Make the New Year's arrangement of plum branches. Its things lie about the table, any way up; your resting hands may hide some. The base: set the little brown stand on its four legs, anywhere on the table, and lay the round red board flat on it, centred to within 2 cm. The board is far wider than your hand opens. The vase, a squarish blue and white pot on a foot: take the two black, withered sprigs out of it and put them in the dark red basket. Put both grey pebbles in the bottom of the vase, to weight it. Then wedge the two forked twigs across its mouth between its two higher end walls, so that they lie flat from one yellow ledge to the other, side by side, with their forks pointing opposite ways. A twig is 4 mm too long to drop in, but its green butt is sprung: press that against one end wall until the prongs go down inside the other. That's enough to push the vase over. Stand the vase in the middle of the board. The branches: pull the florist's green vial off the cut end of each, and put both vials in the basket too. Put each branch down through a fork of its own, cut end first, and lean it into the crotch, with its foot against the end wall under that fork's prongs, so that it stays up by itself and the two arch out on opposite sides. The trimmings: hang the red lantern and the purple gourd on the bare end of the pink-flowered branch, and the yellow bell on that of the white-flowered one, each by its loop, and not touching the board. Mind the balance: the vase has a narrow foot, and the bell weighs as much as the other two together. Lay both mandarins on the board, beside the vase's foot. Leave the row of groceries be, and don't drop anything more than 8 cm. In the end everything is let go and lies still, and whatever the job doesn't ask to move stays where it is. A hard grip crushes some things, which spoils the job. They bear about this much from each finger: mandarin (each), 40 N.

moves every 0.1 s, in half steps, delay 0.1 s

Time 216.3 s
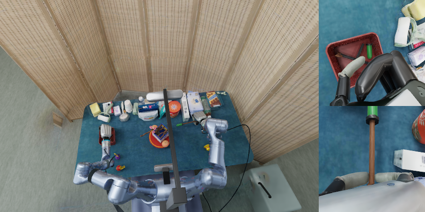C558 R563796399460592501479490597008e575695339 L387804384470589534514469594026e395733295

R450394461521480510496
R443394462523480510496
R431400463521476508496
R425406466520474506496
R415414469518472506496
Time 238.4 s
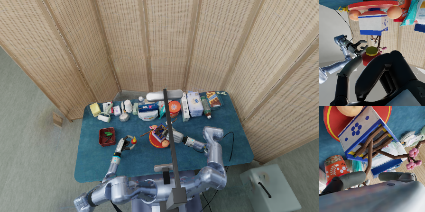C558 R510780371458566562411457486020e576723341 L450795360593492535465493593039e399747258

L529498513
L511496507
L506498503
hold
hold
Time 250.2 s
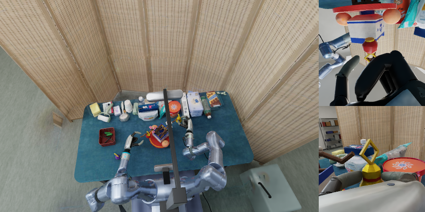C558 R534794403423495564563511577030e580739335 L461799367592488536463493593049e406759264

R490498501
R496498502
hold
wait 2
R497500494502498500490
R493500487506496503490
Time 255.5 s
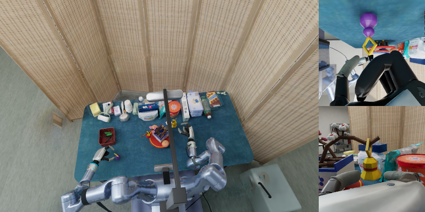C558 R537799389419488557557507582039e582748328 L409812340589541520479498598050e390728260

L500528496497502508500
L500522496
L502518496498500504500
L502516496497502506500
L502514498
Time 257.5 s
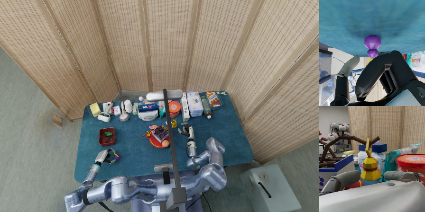C558 R537799389419488557557507582039e582748328 L410822339585549517481499598050e392734260

L521530506
L518528506500500502500
L512522505
L508514503
L502506502
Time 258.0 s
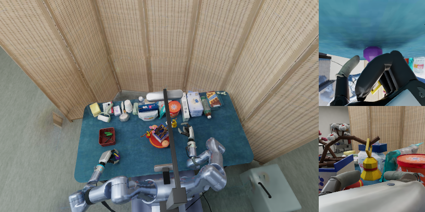C558 R537799389419488557557507582039e582748328 L414828340585550517481499598050e394739261

hold
L498500502500500500460
L500500502500500500460
L500500500500500500470
L500500500500500500470
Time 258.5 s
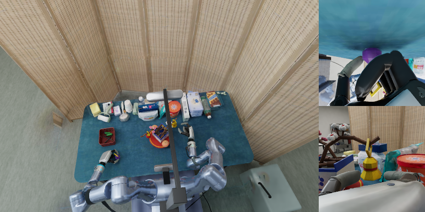C558 R537799389419488557557507582039e582748328 L414829340585550517481499598034e394740261

L500500500500500500470
L500492500
L500482500
L498462500
L498450500
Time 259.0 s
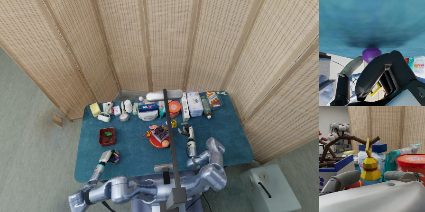C558 R537799389419488557557507582039e582748328 L414825340585550516482499598034e393737260

L498456500
L498470500
L498486500
L498494500
hold
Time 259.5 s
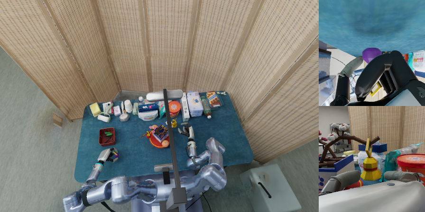C558 R537799389419488557557507582039e582748328 L414819340585550516482499598034e391730258

hold
L512490505498506502490
L527482513495510506490
L561460530493520509490
L589446539489528511490
L604434547489534513490
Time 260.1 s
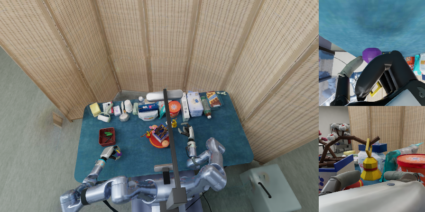C558 R537799389419488557557507582039e582748328 L425813345583556502494504600034e389726261

L604434545486534515490
L602436544489532513490
L598440544489530513490
L582460540493520507490
L566474539500512504490e512552545
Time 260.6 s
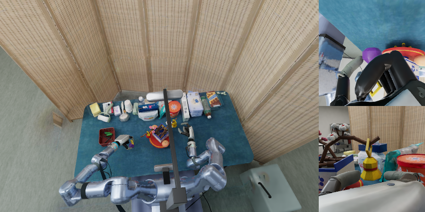C558 R537799389419488557557507582039e582748328 L449799356573564476519515597034e388725270

L542492524
L528496517
L511500507
L506498503
hold
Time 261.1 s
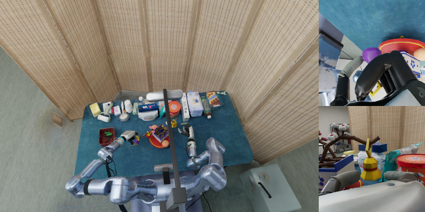C558 R537799389419488557557507582039e582748328 L454798359571565474521516597034e390733275

hold
L508498503
L515498508
L525496511502500498490
L529496513502500496490
L521496508
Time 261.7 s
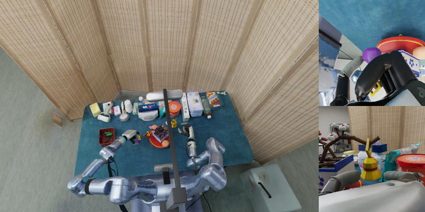C558 R537799389419488557557507582039e582748328 L458798361572565475520515597034e391736277

L517500510
L517504510
L519504510
L509504507
L506506505
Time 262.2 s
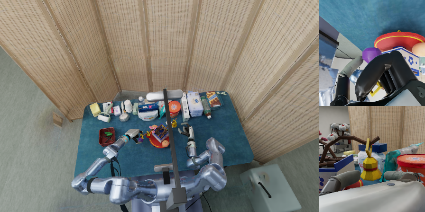C558 R537799389419488557557507582039e582748328 L462798363572564475521515597034e393740280

L505508507
L509510507
L508508503
L502508500
L498510500
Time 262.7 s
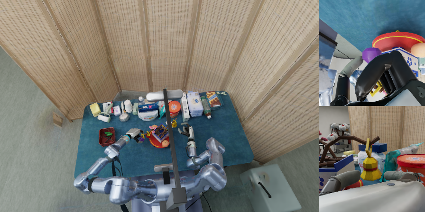C558 R537799389419488557557507582039e582748328 L464800364572564475521515597034e395742281

L498508500
hold
hold
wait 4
R512492501 L500500500500500500520
R524486502 L500500500500500500520
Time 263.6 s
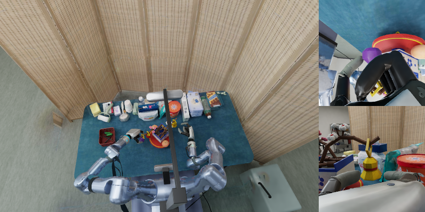C558 R537799389419488557557507582039e584747328 L463801364572564475521515597034e395742280

R546476503 L500500500500500500516
R558468504 L500500500500500500505
R544478504
R528486503
R524486500
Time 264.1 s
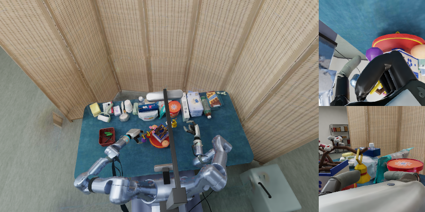C558 R547793390419488557557507582039e591740329 L463801364572564475521515597043e394741280

R518490500 L490490503
R506498499 L479480506
L457470510
L443462508
L457476506
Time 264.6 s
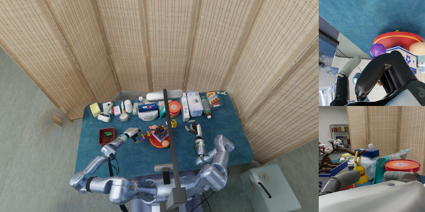C558 R550791390419488557557507582039e593738329 L457795364573563474521515597043e391734280

L463488492
L466492478
L462494480
L469494485
L473494487
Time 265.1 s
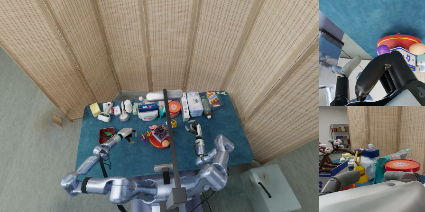C558 R550792390419488557557507582040e593738329 L449793361572564474521514597043e388722277

L482498494
L486498495e499502486
L487498493
L489496493
L489496493
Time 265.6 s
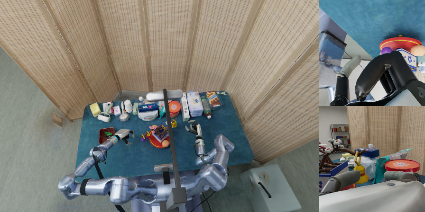C558 R550792390419488557557507582040e593738329 L445792359572565475521515597044e387720273

L489498493
L489498493
L494498497
hold
hold
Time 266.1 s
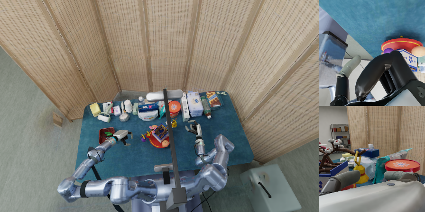C558 R550792390419488557557507582040e593738329 L443792358572564475521515597044e387721271

hold
hold
hold
hold
hold
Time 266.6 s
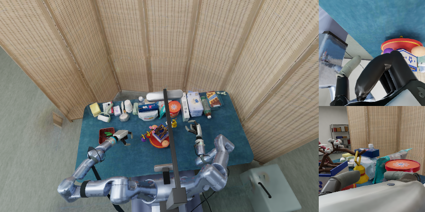C558 R550792390419488557557507582040e593738329 L443792358572564475521515597044e387721271

hold
hold
hold
hold
hold
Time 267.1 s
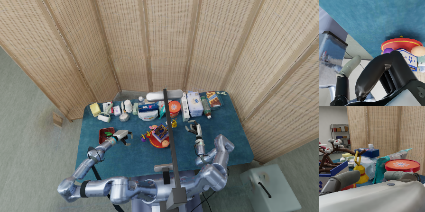C558 R550792390419488557557507582040e593738329 L443792358572564475521515597044e387721271

hold
hold
hold
hold
hold
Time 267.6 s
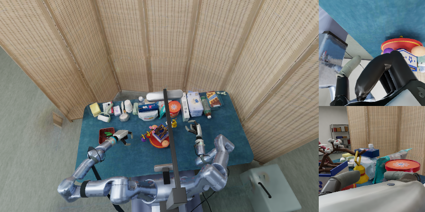C558 R550792390419488557557507582040e593738329 L443792358572564475521515597044e387721271

done
